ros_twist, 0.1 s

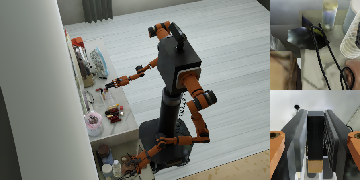R 439 -364 128, 99 8 -7, 8 -100 0, 15. L 464 401 64, 73 3 -68, 1 -100 -3, 72. Base. Camera 650 1169 1839, -19 -63 -76, -96 29 0

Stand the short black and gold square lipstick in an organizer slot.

right_twist: {linear: {x: 0.019, y: 0.030, z: -0.027}, angular: {x: 0.00, y: 0.00, z: 0.00}}
right_gripper: {position: 0.000}
left_twist: {linear: {x: 0.000, y: 0.000, z: 0.000}, angular: {x: 0.00, y: 0.00, z: 0.00}}
left_gripper: {position: 0.072}
cmd_vel: {linear: {x: 0.000, y: 0.000}, angular: {z: 0.00}}
